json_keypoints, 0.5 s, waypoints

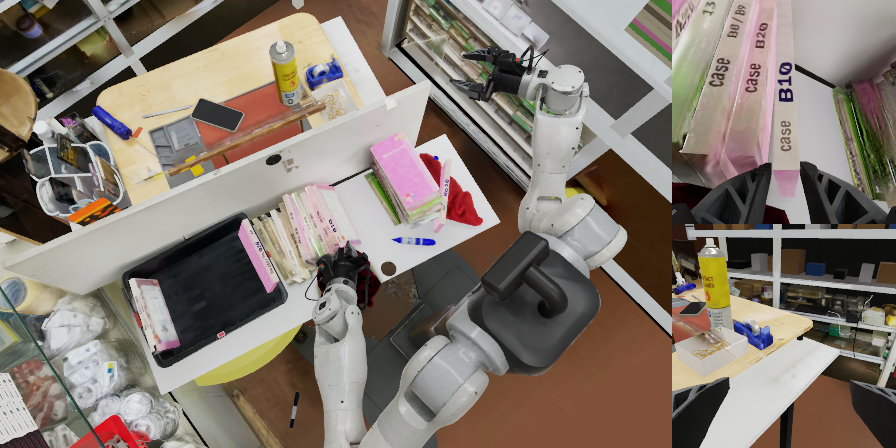R 456 -414 239, 90 33 -28, 35 -94 2, 80. L 350 102 73, 53 -62 -58, -27 -77 57, 19. Camera 156 313 1296, 20 -19 -96, -69 -73 -1
{"right": {"points": [348.4, -453.7, 273.1, 439.0, -367.4, 238.0, 474.0, -460.6, 240.2]}, "left": {"points": [286.6, 175.8, 143.1, 344.4, 86.5, 84.1, 355.0, 116.6, 61.8]}}

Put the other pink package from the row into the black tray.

{"left": {"points": [297.5, 219.7, 249.8, 358.6, 139.6, 184.0, 364.4, 155.4, 173.2]}}
